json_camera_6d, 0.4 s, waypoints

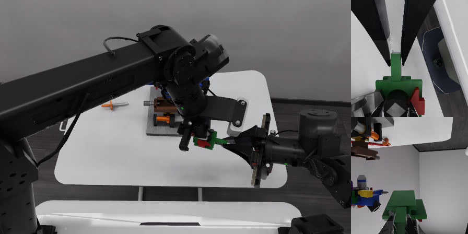R 120 61 531, -87 -7 49, -33 82 -47, 10. L 69 36 520, 37 58 72, -34 81 -48, 23. Camera 700, 3 -48 -88
{"right": {"position": [0.120, 0.061, 0.531], "rotation": [0.369, 0.567, 0.736, -0.330, 0.820, -0.467], "gripper": 0.010}, "left": {"position": [0.069, 0.036, 0.520], "rotation": [0.864, 0.070, -0.498, -0.342, 0.808, -0.480], "gripper": 0.023}}

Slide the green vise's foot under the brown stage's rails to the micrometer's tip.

{"right": {"position": [0.120, 0.060, 0.530], "rotation": [0.369, 0.564, 0.739, -0.331, 0.822, -0.463], "gripper": 0.000}, "left": {"position": [0.064, 0.033, 0.522], "rotation": [0.874, 0.080, -0.479, -0.336, 0.813, -0.476], "gripper": 0.000}}
